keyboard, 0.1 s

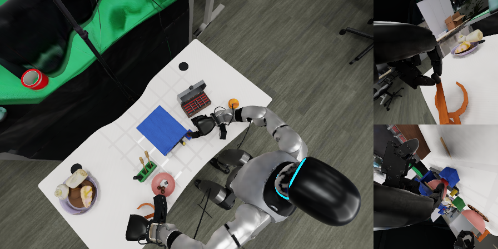R 42 907 212, -51 80 30, -61 -9 -78, 95, tips -12 30 127, -8 141 125, -44 51 62. L -193 831 -218, -8 98 -16, 91 1 -41, 14, tips -14 -77 124, -12 -100 123, -52 -48 59. Camera 950, 0 97 24, 100 0 0

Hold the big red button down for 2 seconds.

R> z5 L> x14
